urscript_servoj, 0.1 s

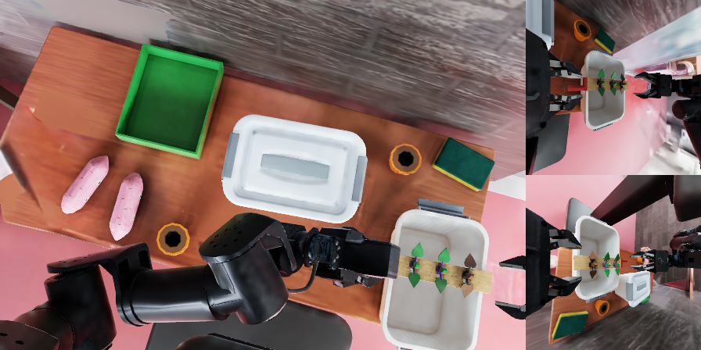R joints 17 -56 -2 -83 -15 -23 85, 282 -371 167, -7 76 -65, 100 8 0, 58. L joints -10 12 -60 -122 -20 65 -46, 256 -149 170, 7 -70 -71, -100 -9 -1, 35. Camera 203 27 1049, 17 5 -99, 27 -96 0
servoj([0.3012, -0.9710, -0.0336, -1.4511, -0.2615, -0.4090, 1.4825]) # right
rq_move(117) # right
servoj([-0.1764, 0.2102, -1.0413, -2.1280, -0.3409, 1.1390, -0.7980]) # left
rq_move(172) # left

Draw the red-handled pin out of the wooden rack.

servoj([0.2690, -0.9268, 0.0130, -1.4282, -0.2176, -0.4197, 1.4573]) # right
rq_move(125) # right
servoj([-0.1600, 0.1985, -1.0403, -2.0711, -0.3319, 1.0884, -0.7754]) # left
rq_move(173) # left
